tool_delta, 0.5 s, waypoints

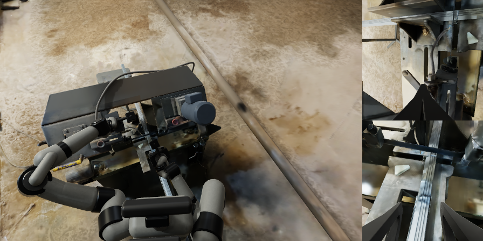R -135 1079 499, -43 58 69, 85 -1 53, 44. L -304 934 583, 9 88 47, 34 42 -84, 0. Camera 1725, 1 84 55, 100 -1 0

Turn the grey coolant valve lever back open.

R501501500500500500501 L498510524500501500500
